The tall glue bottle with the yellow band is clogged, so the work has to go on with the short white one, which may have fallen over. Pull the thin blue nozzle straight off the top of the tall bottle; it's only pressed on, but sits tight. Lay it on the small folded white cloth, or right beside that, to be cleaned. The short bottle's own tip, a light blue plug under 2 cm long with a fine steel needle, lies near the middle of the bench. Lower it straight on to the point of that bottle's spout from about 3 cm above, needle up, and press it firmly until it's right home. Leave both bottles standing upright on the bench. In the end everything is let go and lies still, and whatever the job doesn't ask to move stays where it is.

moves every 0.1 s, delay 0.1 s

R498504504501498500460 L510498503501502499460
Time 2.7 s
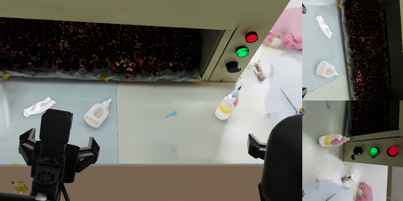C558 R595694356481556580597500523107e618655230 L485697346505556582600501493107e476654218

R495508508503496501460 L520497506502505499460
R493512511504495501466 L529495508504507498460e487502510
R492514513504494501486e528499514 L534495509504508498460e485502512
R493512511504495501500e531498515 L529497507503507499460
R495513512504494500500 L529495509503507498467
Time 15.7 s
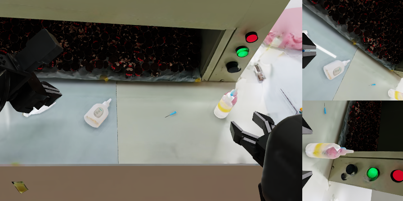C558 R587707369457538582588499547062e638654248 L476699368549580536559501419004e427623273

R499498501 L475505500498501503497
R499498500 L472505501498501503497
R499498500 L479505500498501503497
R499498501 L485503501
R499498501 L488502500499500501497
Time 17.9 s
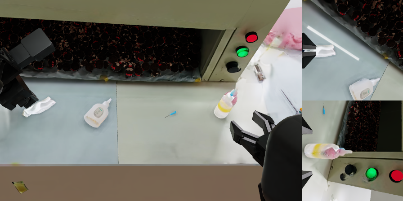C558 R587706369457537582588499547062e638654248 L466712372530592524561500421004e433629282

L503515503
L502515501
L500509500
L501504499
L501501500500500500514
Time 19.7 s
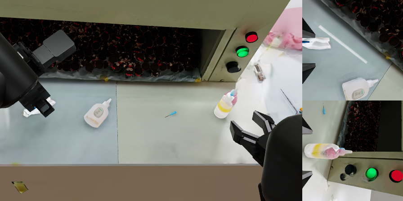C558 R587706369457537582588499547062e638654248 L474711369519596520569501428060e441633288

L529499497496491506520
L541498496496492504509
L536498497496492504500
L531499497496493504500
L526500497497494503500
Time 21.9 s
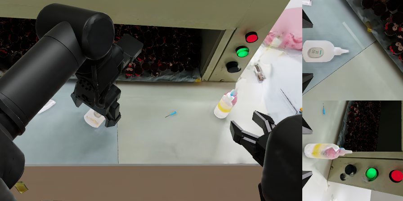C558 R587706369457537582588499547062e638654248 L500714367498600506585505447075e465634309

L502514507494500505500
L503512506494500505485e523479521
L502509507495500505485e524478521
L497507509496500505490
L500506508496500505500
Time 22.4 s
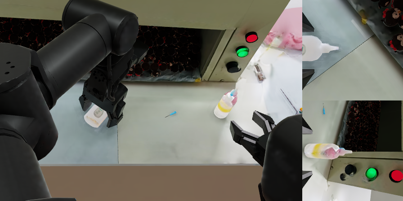C558 R587706369457537582588499547062e638654248 L502720369492600495585504447061e476627318

L500503504498500503460
L499500502500500501460
L497500501500499500460
L498500500500500500460
L498500500500500500460
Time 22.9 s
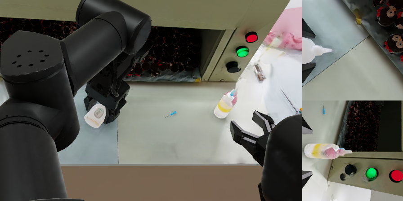C558 R587706369457537582588499547062e639654248 L503721371490599493585505447042e482625320

L499500500500500500460
hold
hold
R498501499498497497479
R497501498497495494479
R495500497497491491485 L497495498504499498490
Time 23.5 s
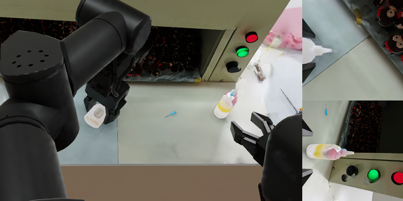C558 R587707368456541580587497550044e641653250 L503721370490599493584505447042e478625318

R493501494496489488500 L495489495507499496490e455503490
R493500495495489487500 L497486492511499491490e441505481
R491500495495488487500 L498483493515501491490
R492499496496487487500 L507487491515500489490
R493500495495488487500 L517491493515500489490
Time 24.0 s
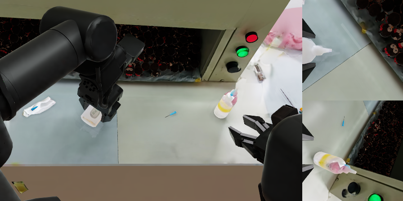C558 R584708365452559565571483568041e649649257 L502714369502599517586507449042e458629308

R493500495495488486500 L519493493515500489490
R492499495496488487500 L516494494515500489490
R492499496496488487500 L515495494515500490490
R493500495495488487500 L515495493515500490490
R492498496495488487500 L515497491515500489490
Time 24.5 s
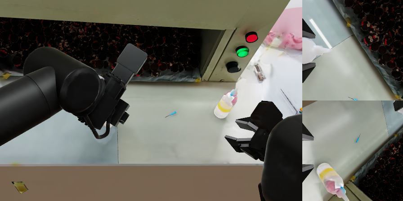C558 R581710361457576549549474583041e653645269 L511710368519587546587506452042e445634293

R493499496496488486500 L514498491515500490490
R492499497496487487500 L514501489514500490490
R492500497495487487500 L513502489514500489490
R491500499496488487500 L511505489514500490490
R489500499496488487500 L511506489514500490490
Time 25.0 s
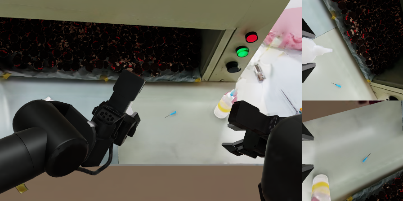C558 R579710358468589533523473594041e652641285 L518708367533564570589505454042e440639279

R484501503495487488500 L511506489514500490490
R480503510495486488500 L510507489514499490490
R475504518496487491500 L511506490512499491490
R472504522496488493500 L509507491510500493490
R475504522497490494500 L507504494509500494490
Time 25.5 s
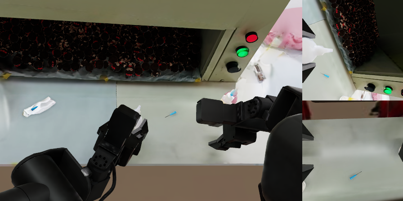C558 R567713361479596518495481598041e641638304 L524708363541537584589503455042e445647270

R475504521496488494500 L508504494511499492490
R475505520495485494500 L511503494514499490490e530524485
R476504521496484494500 L511507493513499491490
R481504518496485494500 L506507495510499493490
R488502513498490496500 L503505497506499496490
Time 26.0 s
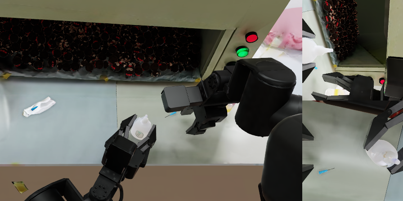C558 R554716369486599504468491594041e626635318 L529709361544510589590501456042e456655266

R491502511499493497500 L500506500502499499490
R491503509498492496500 L501506500501499499490
R490502509498492497500 L501505500502500499490
R492502508499494497500 L502504500
R496502506499496498500 L500503501501499499490
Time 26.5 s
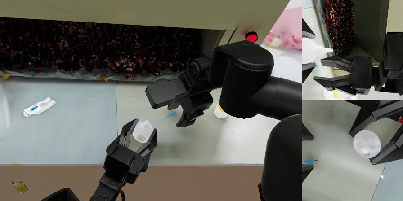C558 R549717373491600500455496589041e616632323 L530712360544506590590501456042e463659266

R495501505499496498500 L500503501
R496501505499497498500 L501505500
R494501504499496499500 L500506500
R495501505499496498500 L500505500
R497501504499497498500 L500504500
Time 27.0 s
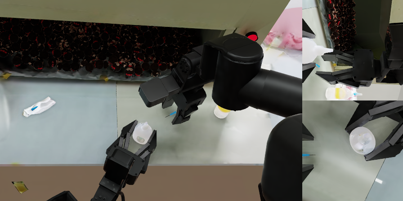C558 R546718374493600497449500586041e611631325 L530713361543504590590500456042e466660267

R499500502 L500503500
L499503500
L499503500
L499503500
L499503500
L499503500
L499503500
L499503500
L499502500
L499502500
L499502499
L500502499
L500502499
R500504501500500500474 L499502499
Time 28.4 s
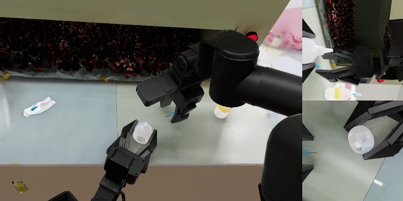C558 R546718375494600496448500585041e609630325 L530713361543504590590500457042e467660267

R501508501500500501474 L499502499
R499508500500500501483 L500502499
R499507499 L500502499
R497505500 L499502499
R498504499 L499502499
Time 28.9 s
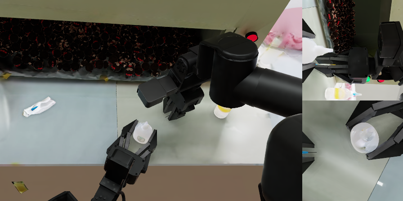C558 R546721376494600496448500585016e608631325 L530713361543504590590500457042e467660267

R498503499501500500485 L500502499
R498502499501500500485 L500502499
R498501499500500500493 L499502499
R498501499 L499502499
R498501499 L500502499
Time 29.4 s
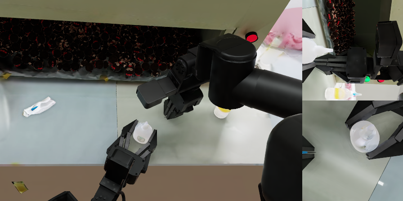C558 R546721376494600497448500586005e608631325 L530713361543504590590500457042e467660267

L500502499
R499496499 L499502499
R499492499 L499502499
R500489500 L500502499
R500488502 L500502499
R499492502 L499502499
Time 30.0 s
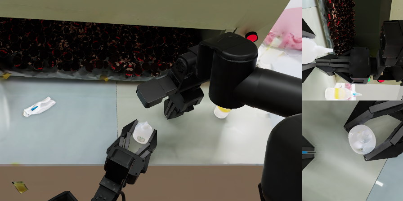C558 R546718375494600496448500585005e609631325 L530713361543504590590500457042e467660267

R499496502 L499502499
R500498501 L500502499
R500498501 L500502499
R500498501 L499502499
R500498501 L499502499
R500499501 L500502499
R500499502 L500502499
R500499502 L499502499
R499498501 L499502499
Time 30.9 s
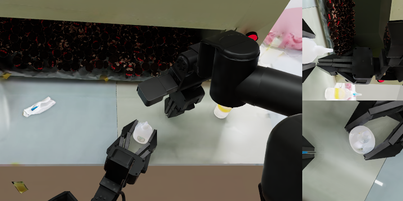C558 R546718375494600496448500586005e611631325 L530713361543504590590500457042e467660267

R499498501 L500502499
R499498501 L500502499
R499498501 L499502499
R497495500501503504496 L499502499
R495493498502506507496 L500502499
R494490495502509511496 L500502499
R491488493502511514496 L499502499
R492486493503512515496 L499502499
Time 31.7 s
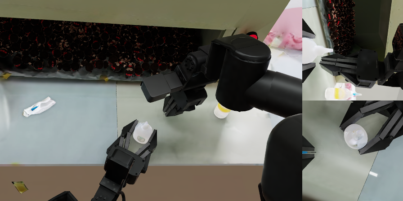C558 R544714374480598501460491591005e617633322 L530713361543504590590500457042e467660267

R491486492503512515496 L500502499
R491485492502512515496 L500502499
R490485492502512516496 L499502499
R489481490503513516496 L499502499
R488478486503513515496 L500502499
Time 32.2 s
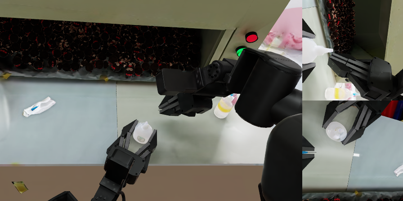C558 R539706370455588512486479597005e628640312 L530713361543504590590500457042e467660267

R483472483503511516496 L500502499
R481469482503509517496 L499502499
R487477487502508518496 L499502499
R494487492502507518496 L500502499
R499494495502507518496 L500502499
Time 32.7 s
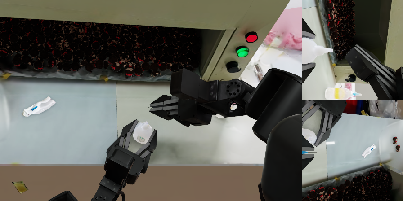C558 R531693363430567525511475596005e634648296 L530713361543504590590500457042e467660267

R498495495502506518496 L499502499
R500497496502507518496 L499502499
R501498497501507518496 L500502499
R501500497501506517496 L500502499
R501499498502507517496 L499502499
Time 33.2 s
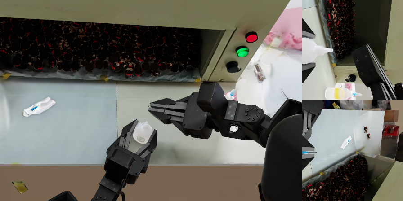C558 R530690361416542534527479594005e636653283 L530713361543504590590500457042e467660267

R500498497501507518496 L499502499
R500499497501506518496 L500502499
R500499498502506518496 L500502499
R500499498502507518496 L499502499
R500499498501507518496 L499502499
